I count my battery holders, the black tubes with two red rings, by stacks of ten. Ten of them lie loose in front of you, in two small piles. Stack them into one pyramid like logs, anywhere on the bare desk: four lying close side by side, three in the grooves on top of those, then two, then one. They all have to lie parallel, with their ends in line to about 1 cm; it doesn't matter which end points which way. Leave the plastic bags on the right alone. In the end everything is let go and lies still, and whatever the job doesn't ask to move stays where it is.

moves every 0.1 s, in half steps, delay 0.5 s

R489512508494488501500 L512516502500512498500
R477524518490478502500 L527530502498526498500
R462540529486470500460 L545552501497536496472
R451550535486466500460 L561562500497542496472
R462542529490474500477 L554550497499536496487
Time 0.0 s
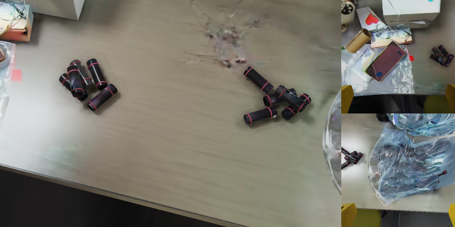C566 R598603297507589544598502480094 L430601335509588547598501480094

R465542532492476499495 L556548495499534496500
R460544537492476499500 L558550496501534496500
R454550540490476500500 L564558493499534494500
R452556540489476498500 L564564493499534494500
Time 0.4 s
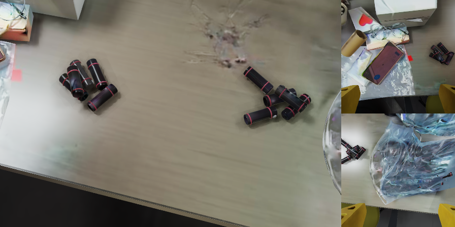C566 R594607300502592540599502490064 L433607336513589544596500472073

R452556540489478498500 L564564493499534494500
R450558541489476496500 L566566493497534494500
R466542528493484497500 L549544492497526496500
R466544528493484497500 L547548492495526497500
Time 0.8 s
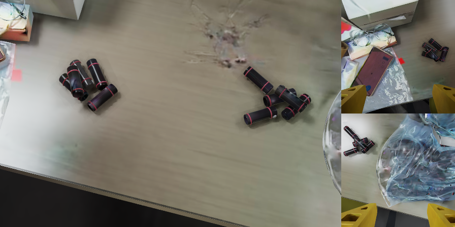C566 R587614306497594534600502503050 L441617338520589541590499457067

R463544533493482497500 L552558497495528497500
R450556543491478497500 L560572496493532497500
R464546528491484497500 L545556490493524497500
R466544528493482495500 L543552489493526497500
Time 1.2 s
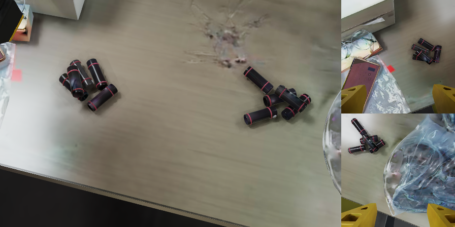C566 R579623312493596528599502516050 L450626338527589537583498445067

R461544533493480495500 L548550494497530494500
R456550540493476495500 L552558493495532495500
R453552544491472495500 L549560488491538497500
R453540548495470495500 L545552488491540497500
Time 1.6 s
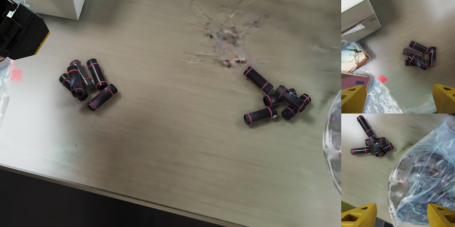C566 R572631318492597523597502525050 L457635339532589533576497436067

R463524545499476496500 L535538490495536497500
R468520540499472494500 L529532491497538494500
R472514539499472494500 L527524491497540494500
R477510532499474494500 L523520492497536494500
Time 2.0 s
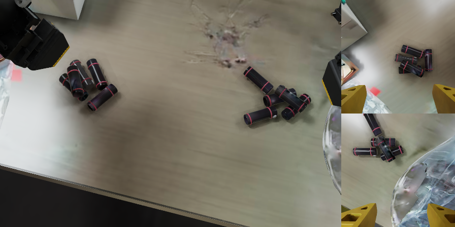C566 R566640321492599514594502535050 L463642340536589529569496427067

R483512521495472495500 L517518495499538494500
R489514516495468493500 L516512497501542492500
R490508516497474494500 L516504499501534492500
R492510512497474492500 L513504504503530491500
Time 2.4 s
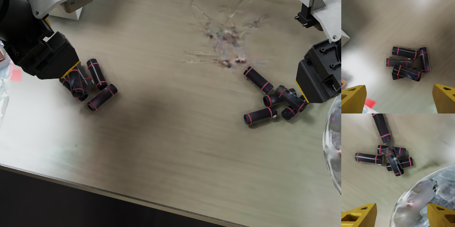C566 R560647328493599509588502548050 L467649339539590518555493417067

R495508509497474492500 L509502507503526491500
R495510509497472492500 L507504507503524491500
R497512509497474494500 L507502507501516494500
R497512509497478494500 L507494507503512493500
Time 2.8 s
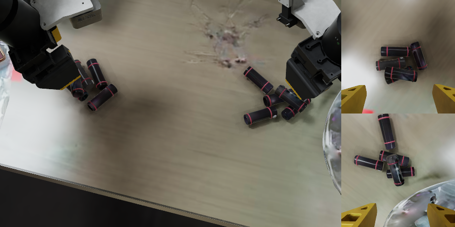C566 R558650329495600504582502557050 L468653337541591509542490410067

R497512509497480494500 L507490507503508493500
R495508509499484496500 L507490507501506494500
R495502509500490498500 L507490507501504492500
R495498507502494500500 L507492507501504492500
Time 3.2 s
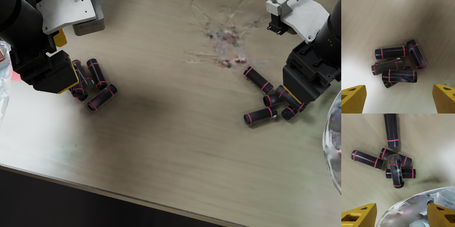C566 R558652329498600500575501566050 L469656337542590504532489406067

R493498509 L505494505501502494500
R495498507 L505496503
R493498507 L503498504
R495498507
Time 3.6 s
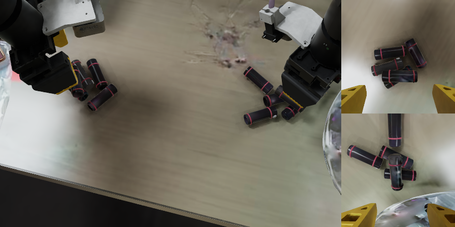C566 R558655329501600498569501572050 L469655337543590503529490405067

R497498507
R499498504
hold
hold
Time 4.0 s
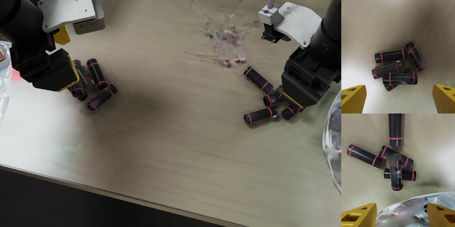C566 R558655329501600498568501573050 L470655337545589503528489405067

hold
hold
R498494500508500511500
R496488499518502521500
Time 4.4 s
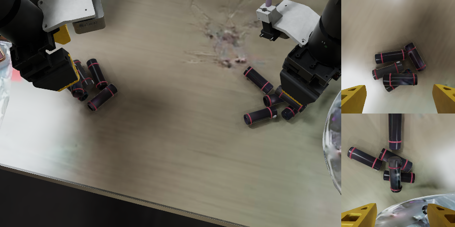C566 R557654330501600499568500574050 L470655338545589503528489405067

R493484493525504530500
R493468485529506538500
R492460487533506541500
R487464484531504541500
R486474480529504542500
R487480482527504542500
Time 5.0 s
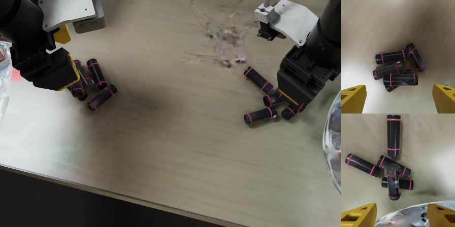C566 R556657331495600505567500574050 L470655338546589503528489405067

R489488482520502535500
R489494482515502528500
R489500484512502524500
R493500483510502521500
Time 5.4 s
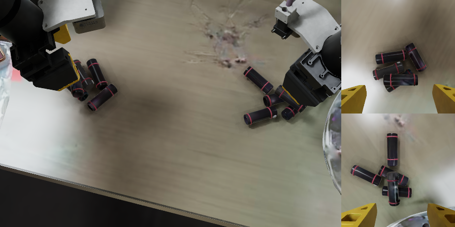C566 R556653332481596523570497572050 L470655338546589503528489405067

R497492484507502515500
R498486486504502512500
R498480490504504512500
R501480492506504509500
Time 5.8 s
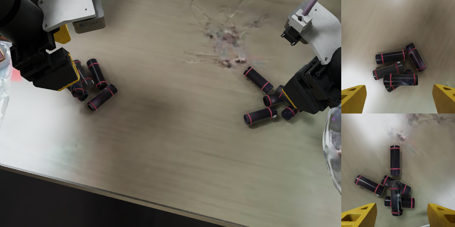C566 R555655332468588534570498571050 L470655338546589503528489405067

R501482492506504509500
R503482491504504510500
R501486492503502508500
R499492496
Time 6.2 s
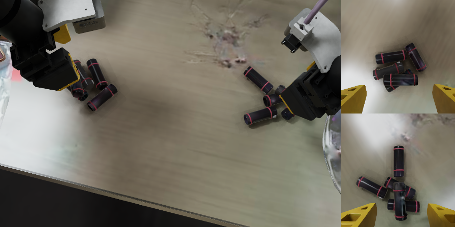C566 R554656331465587535570500571050 L470655338546589503528489405067

R497500496
hold
hold
hold
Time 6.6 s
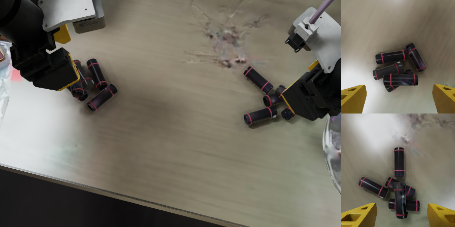C566 R555654330463585537571501570050 L470655338546589503528489405067

hold
R502514502492496491489
R504526501483492483489
R505538505477488473494
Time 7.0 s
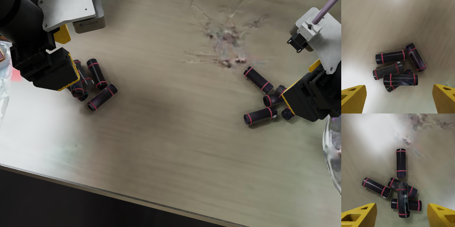C566 R554654330461584537571502570050 L470655338546589503528489405067

R507546515479484469500
R502542512486486474500
R502536510495488481500
R504528510498492486500
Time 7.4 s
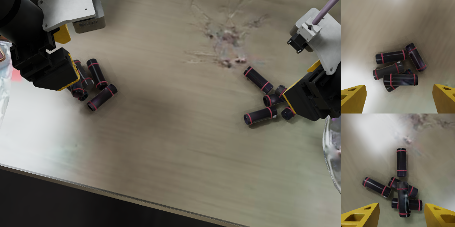C566 R555655328462586533571504570040 L470655338545589503528489405067

R501530508498494490500
R499536508499494492500
R499540504497494492500
R499546494493494493500
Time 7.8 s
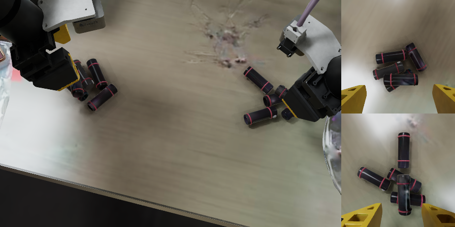C566 R555659329469592524569504573039 L470655338545589503528489405067

R499550492491494493500
R499544492493496493500
R499542496493496493500
R497542496493496493500
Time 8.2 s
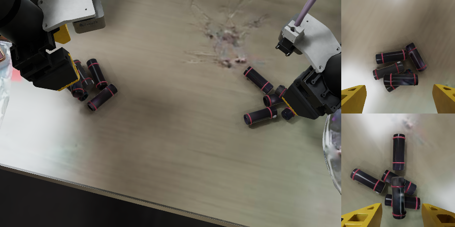C566 R556660331470592526568501573039 L470655338545589503528489405067

R498540498493496493500
R499538494493496493500
R499534494493496493500
R499530494493496493500
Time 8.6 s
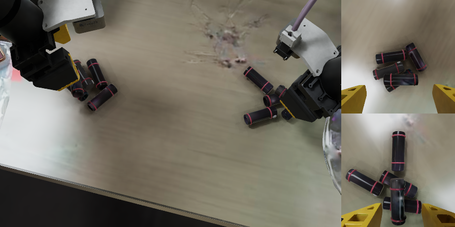C566 R556663331470592526568501574039 L470655338545589503528489405067

R499530494493496493500
R499530494493496493500
R497524494493496493500
R500512498497496494500
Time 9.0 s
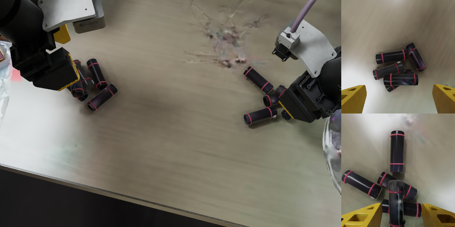C566 R556664331470592526568501574039 L470655338545589503528489405067

R500504500
hold
hold
hold
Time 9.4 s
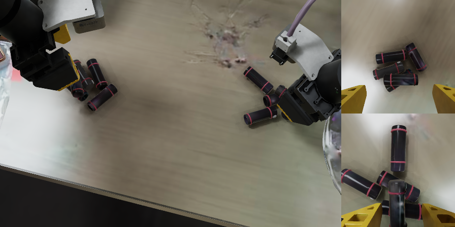C566 R555668330472593523567502574039 L470655338545589503528489405067

R498498500500500502471
R498498500500500502471
R498498500500500502486
R498498500500500502493
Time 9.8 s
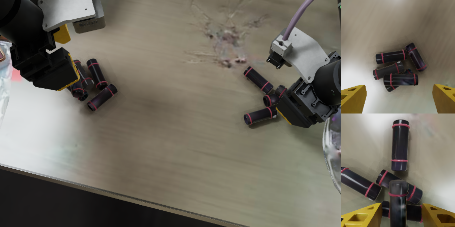C566 R556668330473594523566501575039 L470655338545589503528489405067

R498498500500500502493
R498498500500500502493
R499492504
R497488509
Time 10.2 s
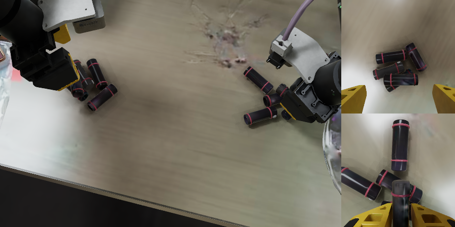C566 R556668330473594523566501575017 L470655338545589503528489405067

R496474513
R495460519
R495440517
R496426515
R477440506504494501490
R456452501509486503490
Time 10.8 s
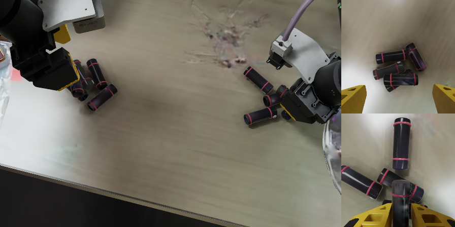C566 R556668330473594521566502575017 L470655338545589503528489405067

R431466487509482503490
R421470479509482503490
R432472479509488503490
R433474475509492503490
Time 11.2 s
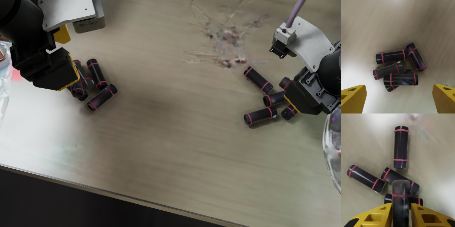C566 R555661331473595519566504575017 L470655338545589503528489405067

R433480473506494501490
R426484468504494501490
R452484480
R454486479506500501490
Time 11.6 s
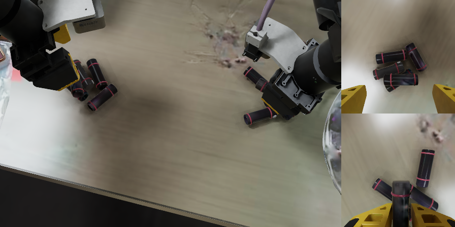C566 R544661328471595516557504582017 L470655338545589503528489405067

R448488478506498499490
R432490471506496499490
R450488480506498501490
R452492482506498501490
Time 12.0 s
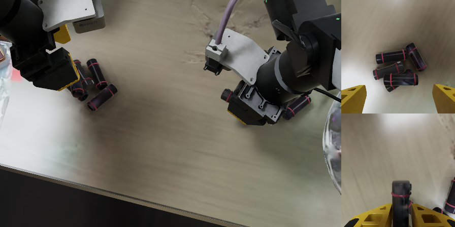C566 R531660323469594513550504587017 L470655338545589503528489405067

R448496480504496499490
R446500479504496499490
R442504481504492499490
R452506490504492499490
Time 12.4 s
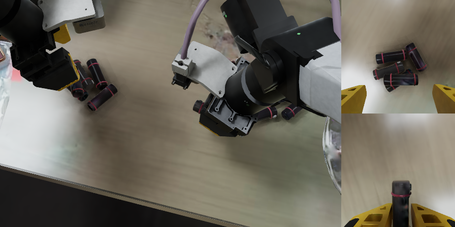C566 R521660319469594512545503589017 L470655338545589503528489405067

R465506498
R477506510504494499490
R483510519506490501490
R490516522506486501490
